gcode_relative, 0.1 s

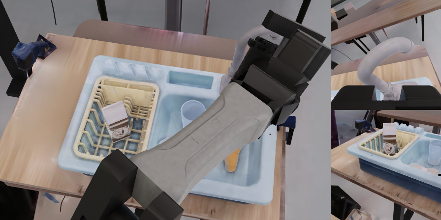R 477 -188 157, 81 20 -55, -2 -93 -37, 6. Camera 8 -143 786, 51 10 -85, 19 -98 0

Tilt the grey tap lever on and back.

G91 G1 X0.1 Y2.2 Z-0.6 A-3.8 B-0.1 C-0.1 S0.8
